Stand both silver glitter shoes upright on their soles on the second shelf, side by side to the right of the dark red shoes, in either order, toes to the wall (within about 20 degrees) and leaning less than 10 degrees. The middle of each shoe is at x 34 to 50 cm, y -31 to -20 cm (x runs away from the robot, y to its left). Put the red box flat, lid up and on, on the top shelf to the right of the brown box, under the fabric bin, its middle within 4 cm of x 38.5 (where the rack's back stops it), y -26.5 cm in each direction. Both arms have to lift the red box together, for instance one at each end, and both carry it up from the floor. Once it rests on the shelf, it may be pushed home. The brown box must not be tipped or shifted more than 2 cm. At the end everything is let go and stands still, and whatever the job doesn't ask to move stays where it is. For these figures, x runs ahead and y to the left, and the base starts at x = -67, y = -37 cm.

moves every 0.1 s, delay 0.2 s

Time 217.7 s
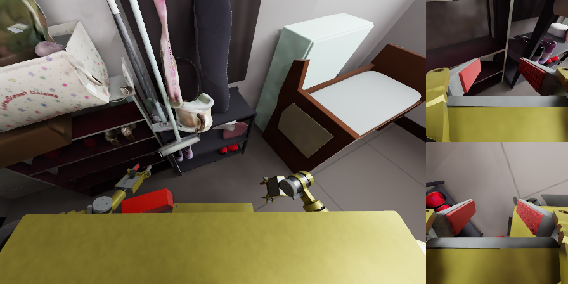C556 R573723309483598513498513401071e605640224 L393708345507550586600501491066e338616237 E500556

L500502499
L501502499499501500500
L501503499
L501502499e501502495
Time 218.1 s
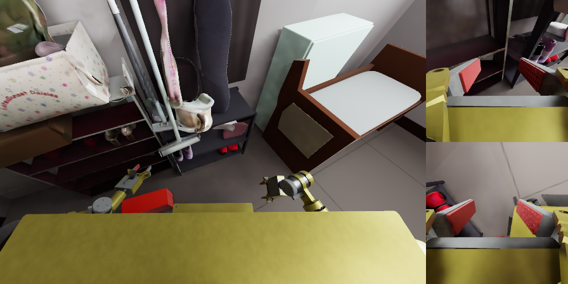C556 R573723309483598513498513401071e605640224 L394710344509551586599501489066e338616237 E500556

L501502499500501500500e501502495
L500502499
hold
hold
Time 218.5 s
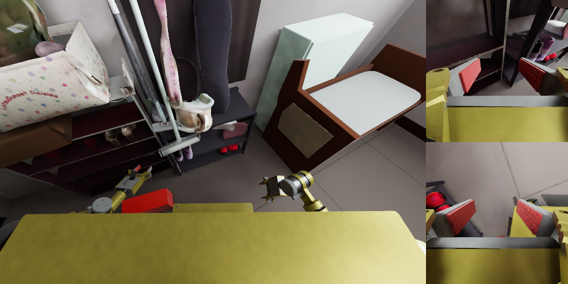C556 R573723309483598513498513401071e604640224 L394710344510551586599501488066e338616236 E500556

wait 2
B499505506
B498510511
B497514515
B497517519
B497518520
B497518520
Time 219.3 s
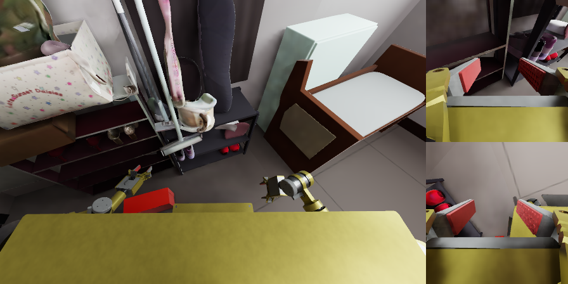C556 R571726310483598513500513401071e605643226 L391713341508551586600501490066e338619232 E500556

B497519520
B497519520
B497519521
B497518521
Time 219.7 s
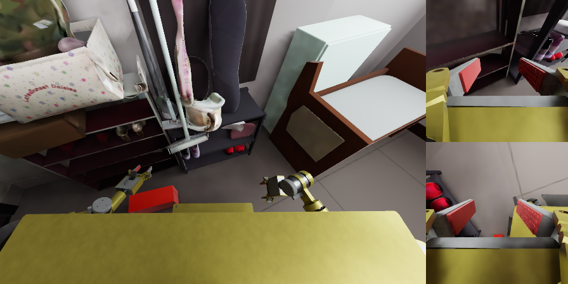C557 R572725308483598513498513401071e604642223 L393713342509551586599501489066e338618233 E500556

B497518521
B497518521
B498518520
B498519520
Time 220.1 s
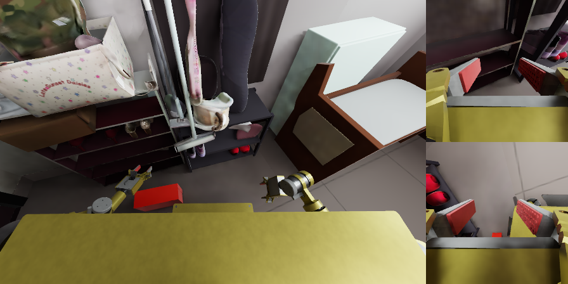C556 R570723310483598513498513401071e603640225 L391711344509551586599501489066e336616236 E500556

B498518520
B497518520
B497518521
B497518521
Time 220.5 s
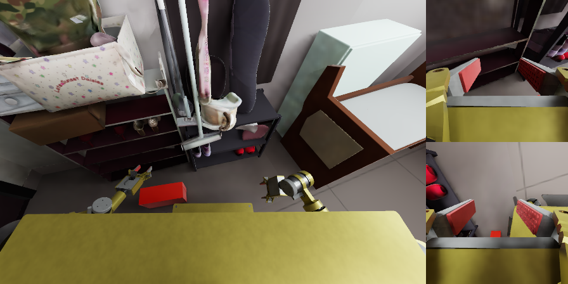C556 R570725313483598513500513401071e604641229 L391712345508551586599501490066e337617236 E500556

B497519521
B499519518
B501519514
B503519512
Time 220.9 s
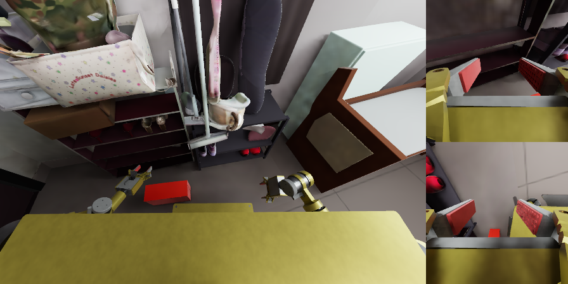C556 R571724311483598513499513401071e604641226 L391711343508551586599501490066e337617235 E500556

B504518510
B504518510
B504518510
B504518509
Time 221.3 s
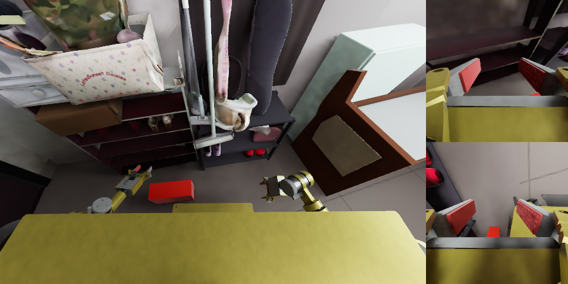C556 R573725309483598513498513401071e605642224 L394712344510551586599501488066e338618236 E500556

B504518509
B504519509
B504519510
B504519510
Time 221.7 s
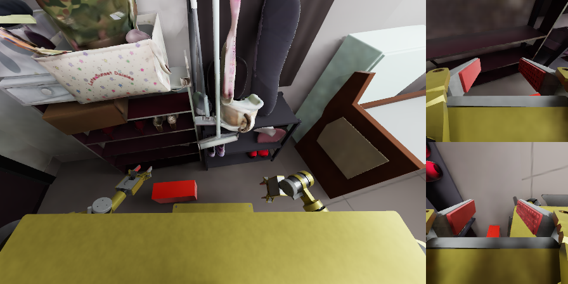C556 R573720311483598513498513401071e606637226 L394708345509551586599501489066e339613237 E500556

B504518509
B504518509
B504518509
B504518509
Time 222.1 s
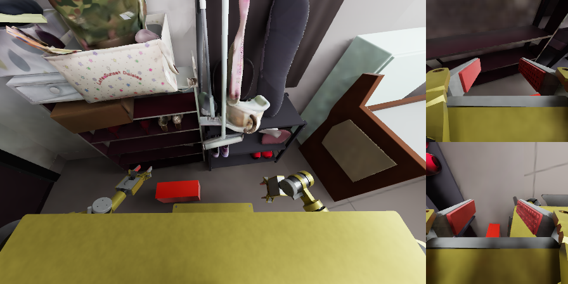C556 R574725306483598513498513401071e605642221 L394712341510551586599501488066e339618233 E500556

B505519510
B505519510
B505519510
B504518509
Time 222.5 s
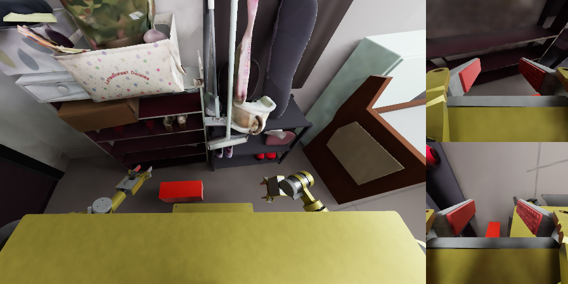C556 R575723312483598513499513401071e608640227 L395711344508551586599501490066e341616235 E500556

B504518509
B504518509
B504518509
B504519509
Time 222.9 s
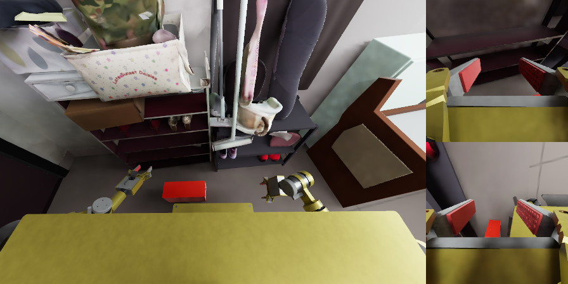C556 R573724310483598513498513401071e605641225 L393712344509551586599501489066e338617236 E500556

B504519510
B504519510
B504518510
B504518509
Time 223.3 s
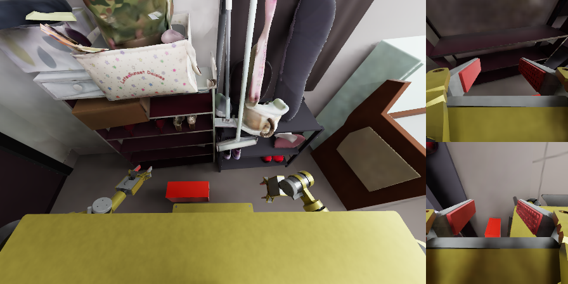C556 R569725308483598513499513401071e602642223 L389712341509551586599501489066e335618232 E500556

B505518509
B505518509
B505518509
B504518510
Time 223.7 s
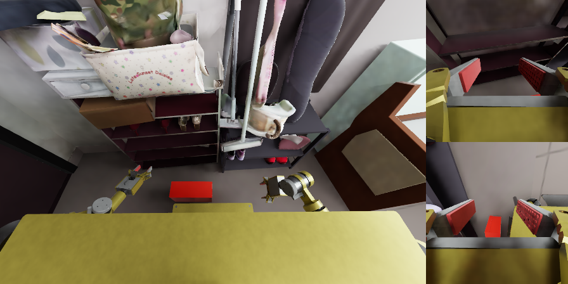C556 R573723304484598513496513401071e604639219 L395710343511551585599501486066e337615236 E500556

B504518509
B504519509
B504519510
B504519509
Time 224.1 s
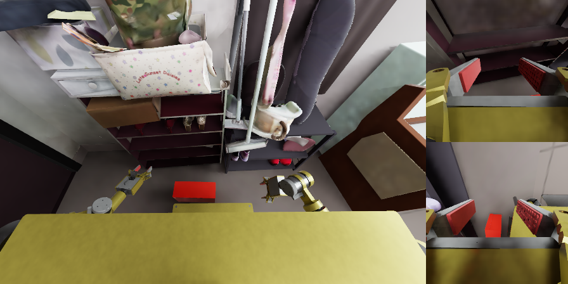C556 R573724309483598513498513401071e604641224 L394711344510551586599501488066e338617236 E500556

B504518509
B504518510
B504518510
B505518510
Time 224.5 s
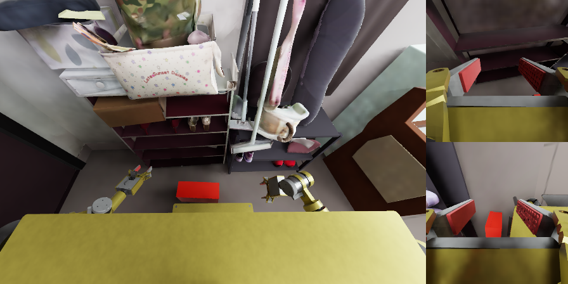C557 R573725307483598513498513401071e605642222 L393712342509551586599501488066e338618234 E500556

B505518509
B505518509
B503514507
B502509504
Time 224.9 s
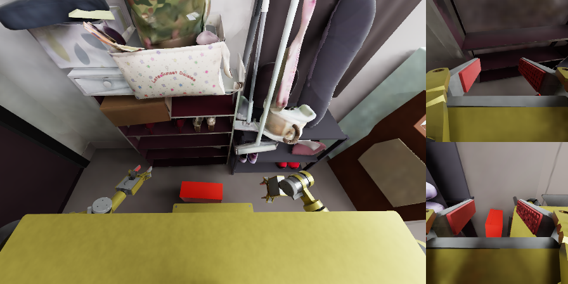C556 R571724312483598513500513401071e605641227 L391712344508551586599501490066e338617235 E500556

hold
hold
hold
hold
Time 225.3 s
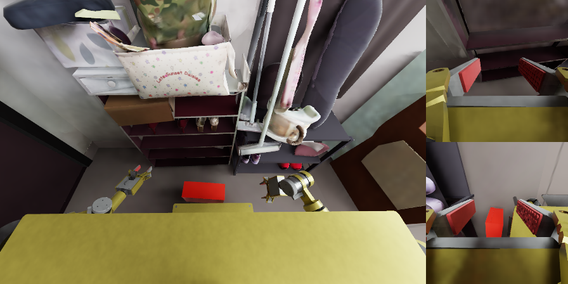C556 R572724311483598513498513401071e604641226 L393711346510551586599501488066e337617238 E500556

L503499501500501499500e500501500
L510497503501503499500e502502499
L518495505503505499500e504504500
L528493506504508498500e505505500
L536492506504511498500e506506500
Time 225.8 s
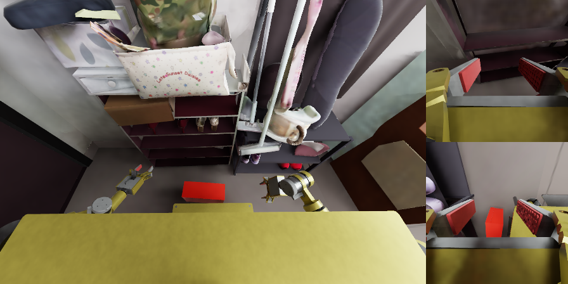C556 R572724311483598513498513401071e604641226 L397710347514549586599500484066e338618237 E500556

L542490506504513499500e508507499
L548490504505515499500e510509499
L552490501505517500500e511510500
L554492496504519502500e512510500
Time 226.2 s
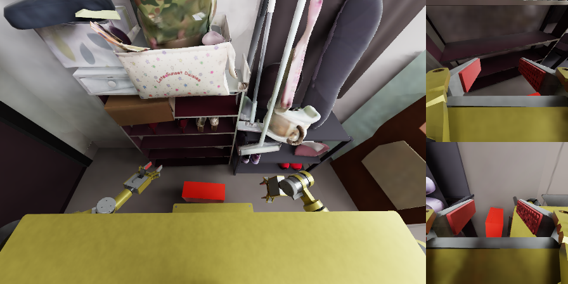C556 R572724311483598513498513401071e604641226 L416706349533543584593499464066e342621237 E500556

L554495492504519502500e513511500
L552500488504520504500e515511501
L549505483503521506500e515511501
L544511480503520508500e516511501
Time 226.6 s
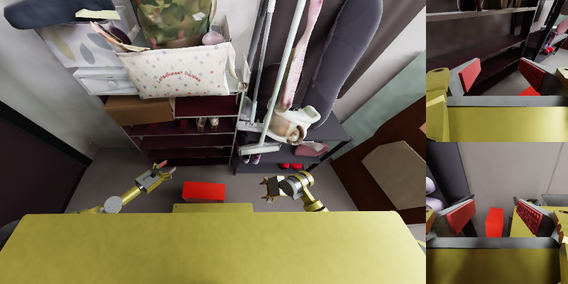C556 R572724311483598513498513401071e604641226 L443705343558541570575507434066e348626237 E500556

L537517479502519511500e517511501
L529523478501519513500e518511502
L519528480501518515500e516509506
L511531482499515515500e517510504
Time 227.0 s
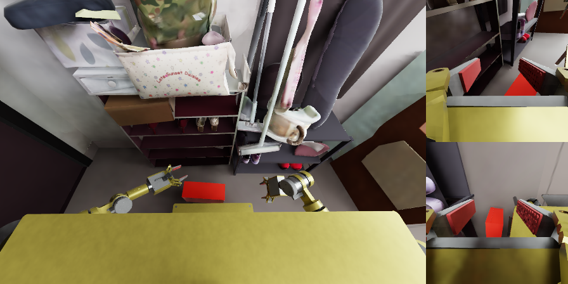C556 R572724311483598513498513401071e604641226 L457713335568549554552519417066e355630237 E500556

L502533485499514517500e518510503
L493534488499512519500e518509503
L485532493499510519500e518508503
L478531495499508519500e518507503
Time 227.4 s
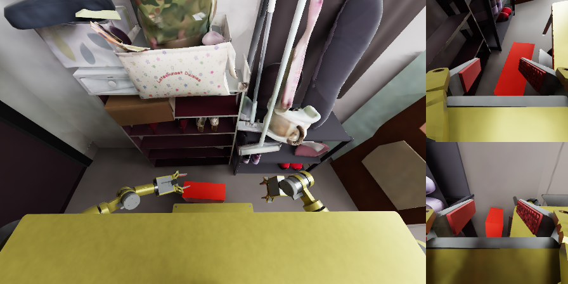C556 R572724311483598513498513401071e604641226 L457730326560571536523527407066e363634239 E500556

L474527499499506519500e517507503
L471523502499505518500e516506503
L469517505499503517500e514505503
L469513505499501516500e513504502
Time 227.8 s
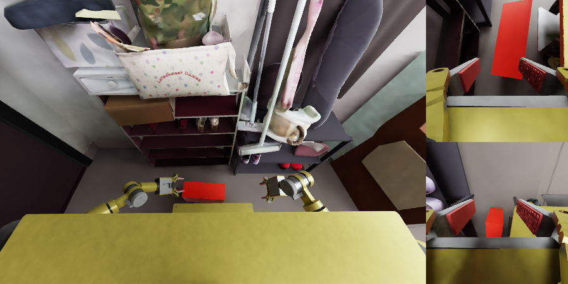C556 R572724311483598513498513401071e604641226 L444741326540587529506529405066e370637240 E500556

L472509505500500514500e511504501
L476507504500500512500e509503501
L480504504500500509500e507502502
L485502504500500506500e505502501
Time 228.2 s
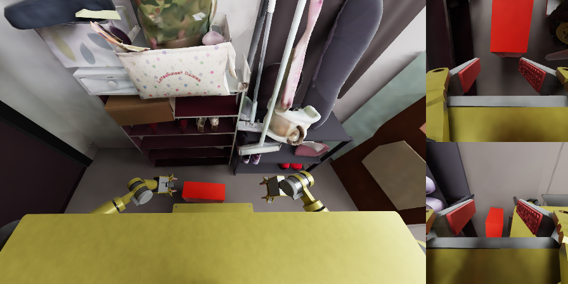C556 R572724311483598513498513401071e604641226 L432745327521593528499529404066e374638241 E500556

L492501502500500504500e503501501
L498500501e501501500
hold
hold
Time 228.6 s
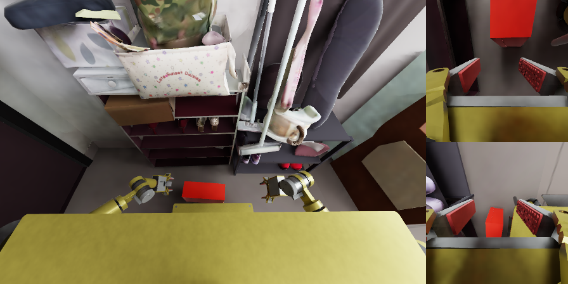C556 R572724311483598513498513401071e604641226 L428746328517594528498529404066e375639242 E500556

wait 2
B501505501
B502510502
B502514502
B502517503
B502518503
B502518503
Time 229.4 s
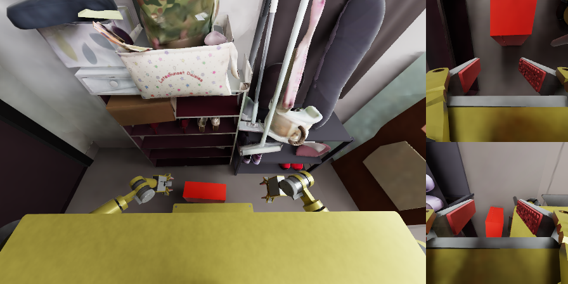C556 R571724311483598513498513401071e603641226 L427746328517594528498529404066e375639242 E500556

B503518503
B503518503
B503518503
B502513502
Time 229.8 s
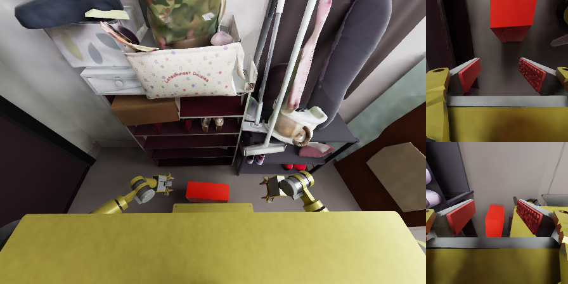C556 R573726312483598513498513401071e605643227 L430747330517594528498529404066e377641243 E500556

B501508502
hold
hold
hold
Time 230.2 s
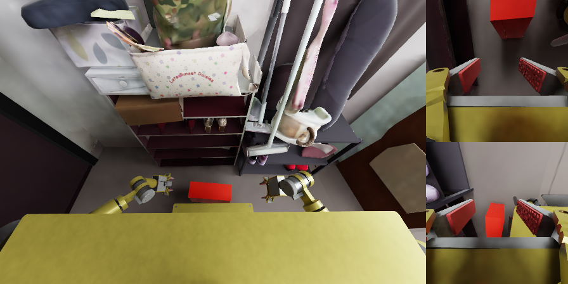C556 R572723308483598513498513401071e603639223 L428744326517594528498529404066e375637239 E500556

hold
R497504501 L501501500500500500506
R493509503 L504502500499500500506
R491510503500501500500 L505503500499500500505
R491510503 L505502501
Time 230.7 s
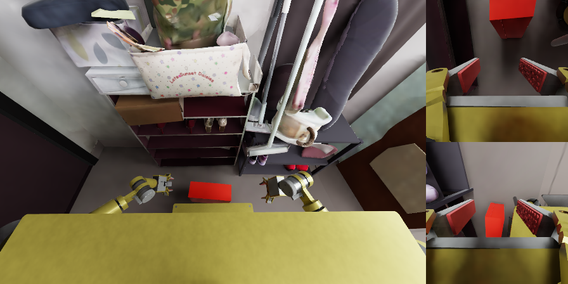C556 R570725308484598513497513401071e602639223 L429745326516595528498528404070e376637240 E500556

R490510502501501501500 L504502500499500500500
R491510503 L505503500498501500500
R492510502e502501505 L505503501
R491510502500501500500e503501505 L505502502
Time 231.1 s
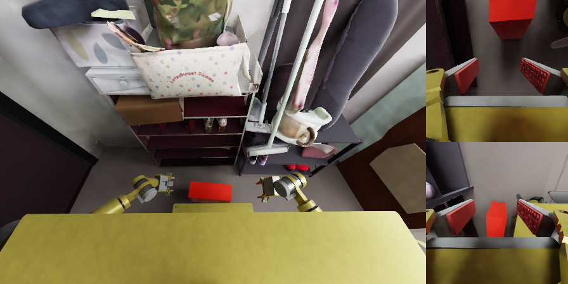C556 R567729310483598514496514401071e601640224 L430746326517595526498527404070e378638241 E500556

R492510503 L505502501499500500500
R491510503500501500500 L505502500
R491510503 L505502501499500500500
R491510503501501500500 L505503500
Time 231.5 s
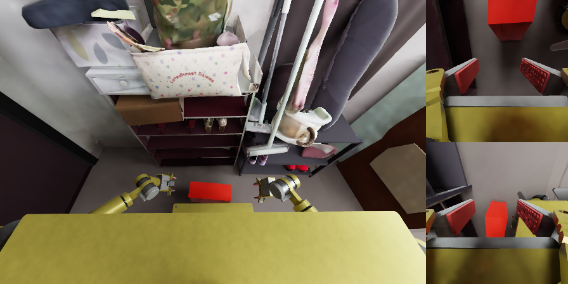C556 R562734311483598515494514401071e600640226 L432747326517595525497525403070e380638244 E500556

R491510503e503501505 L504502501499500500500
R491510502e505501507 L504502500
R493510503500501499500 L505502501499501499500
R492510503 L505503501
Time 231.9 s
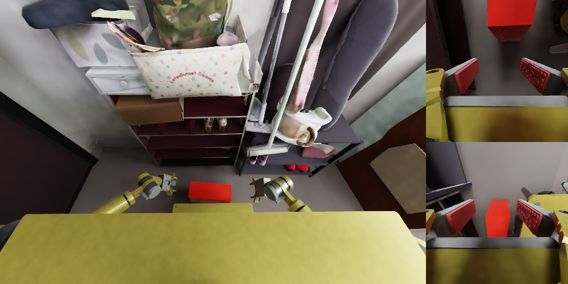C556 R559738312484597516493515401071e598640228 L434748326517596523497524403070e381638245 E500556

R490510503 L504502502
R491510503501501500500e504501506 L505503500499500500500
R491510503e506501507 L505503500
R492511502 L505502501499500500500
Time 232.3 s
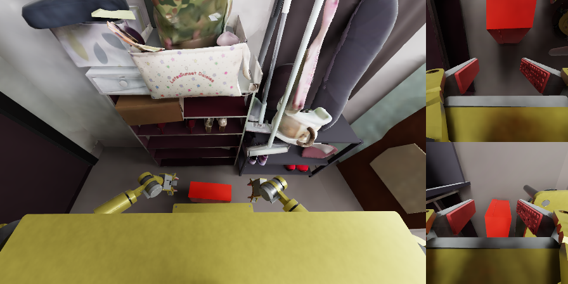C556 R554742314484597517491515402071e597640231 L436749326517596522497523403070e382638247 E500556

R492509502500501500500 L505502500
R493509502 L505504501499500500500
R492511503e502500508 L505506500
R493511502501501500500e504500509 L505505501
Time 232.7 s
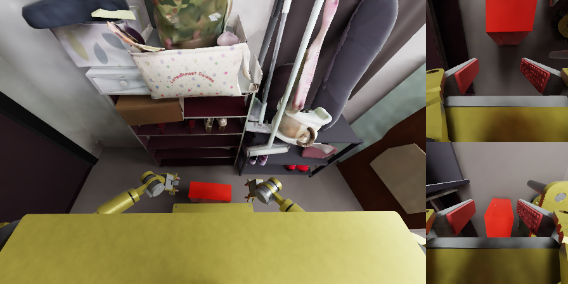C556 R551747314484597517490516402071e597640234 L438750326517596520497521402070e384638249 E500556

R493511503 L505506500499501500500
R493512501 L505506500
R493510502 L504505501
R493510502 L504507500
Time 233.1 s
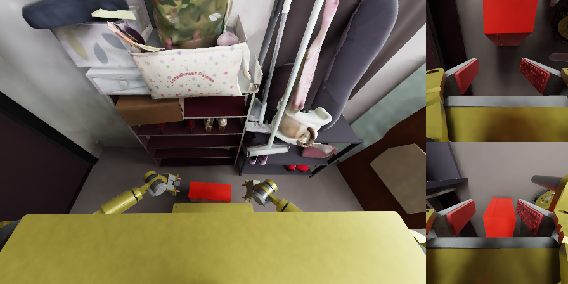C556 R548752315485597518489517402071e597640237 L440753326517597519496520402070e387638251 E500556

R494512502500501500500e502500511 L505509500
R494512501e503500512 L506510500499500500500
R495512501 L505510500
R494512501 L505509500
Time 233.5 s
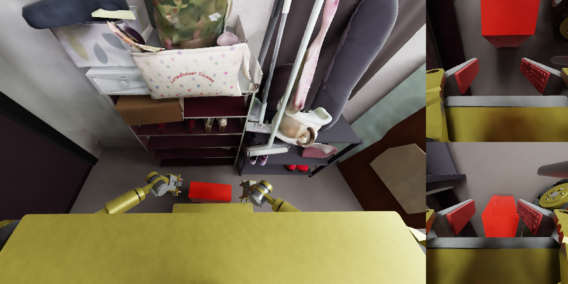C556 R545756316485597519488517402071e596640239 L441756326517597518496519402070e389638252 E500556

R500500500500500500500 L500500500 B500500500
R500500500 L500500500
R501499498 L501503500
hold
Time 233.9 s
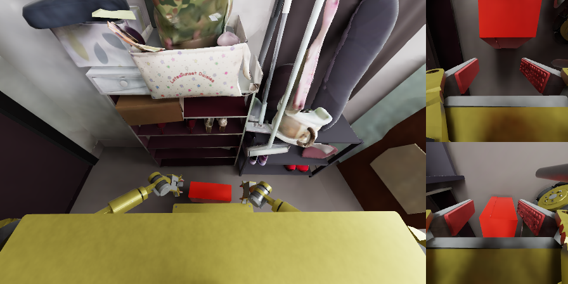C556 R546756315485597518489516402072e596640240 L443758327518597519496520402070e391638254 E500556

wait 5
B499505495
B499509490
B498514485
B498517483
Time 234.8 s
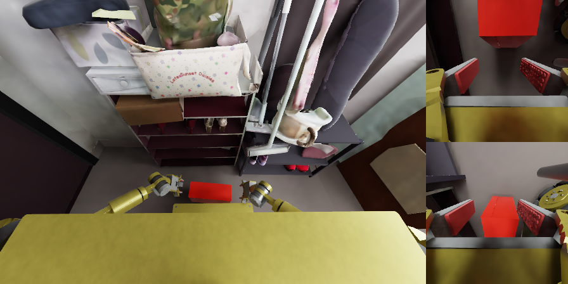C556 R546756315485597519488517402072e596640239 L442758326517597518495519402070e390638254 E500556

B497517481
B497517481
B497517481
B497517481
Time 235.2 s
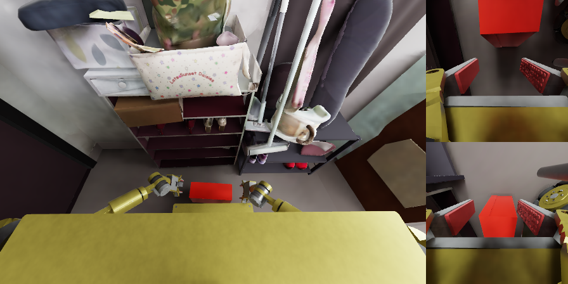C556 R551757314485597519488517402072e601642237 L448760325518597518495519402070e396639254 E500556

B497518481
B497518480
B498513485
B498508491
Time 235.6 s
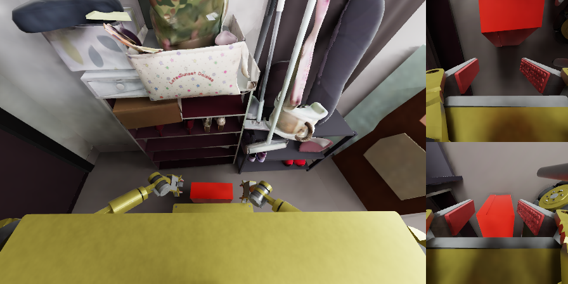C557 R546758315485597519487517402072e596642239 L443760328518597518494519402070e390640256 E500556

hold
hold
hold
hold
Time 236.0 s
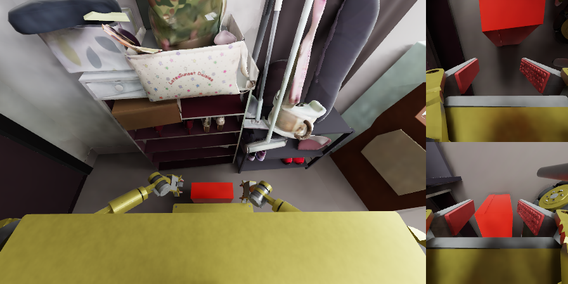C556 R548759321485597519488517402072e598644246 L445762332518597518495519402070e393641260 E500556

hold
R502500506500498500500 L503502497500498500500
R504500511500496500500 L506504494500496500500
R505499513500496500500 L508504492500495500500
R506499513501496500500 L507504492499495501500
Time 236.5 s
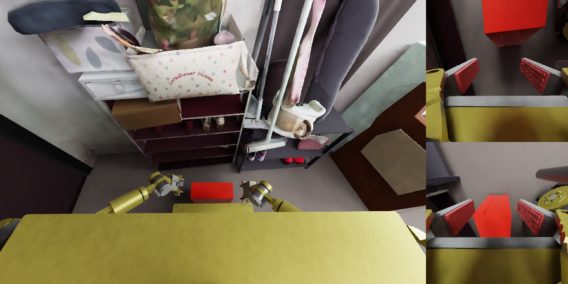C556 R549760322485597517491516402072e599644247 L446762332517597519498520402070e394642259 E500556

R502505511 L507507494499497500500
R499511507500499500500 L507509496500498500500
R498512505500498500500e500498515 L506510497
R498509504e502498513 L506508498500499500500
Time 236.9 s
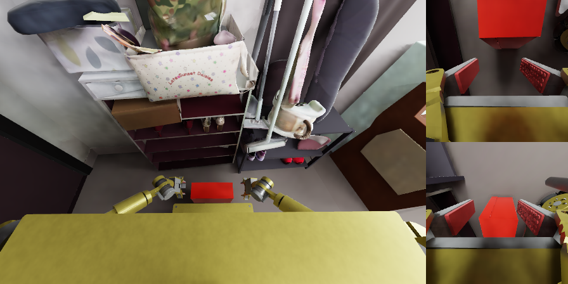C556 R550762327484597517495517402072e601643253 L449765330515597520504519402070e398642258 E500556

R497508502 L503506499
R497509500 L502506499
R497509500 L503506500e499498508
R497508500 L502505500e498498509
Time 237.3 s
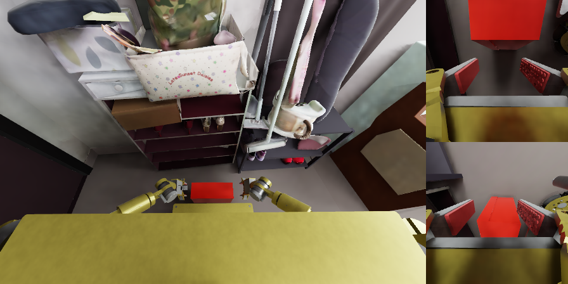C556 R549767327484597517497517401072e599642257 L451769328515597519505519402070e401642259 E500556

R497507500 L502504501
R497507500 L502505500
R498505501e502498509 L501503500
R498504500e503498509 L501503500
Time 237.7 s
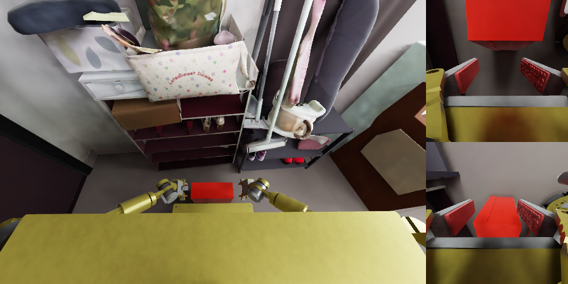C556 R548770327484597517497517401072e598642259 L452771328515597519505519402070e401641261 E500556

R499504501 L501503500
R499505500 L501503500
R499504500 L501503500e498498507
R499503500 L501502500e497498507
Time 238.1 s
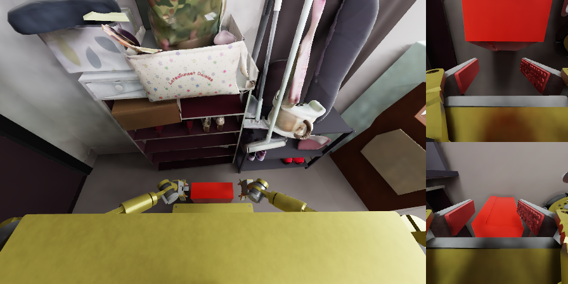C556 R547771327484597517497517401072e597641261 L452772328515597519504519402070e402641262 E500556

R498503500 L501502501
R498503501 L501502500
R499503501e502498508 L501502500
R499502500e503498508
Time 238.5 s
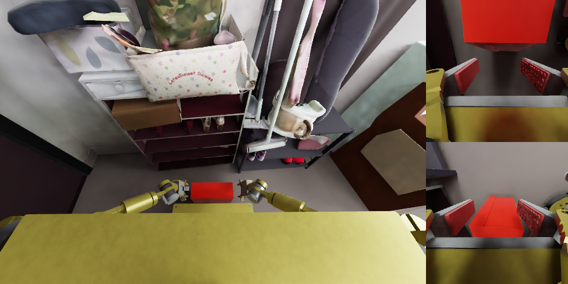C556 R547773327484597517497517401072e597641262 L453773328515597519505519402070e402641264 E500556

R500502500 L500501501
R500502500 L500502500
R500502500 L501502500
R499502501 Le497499506
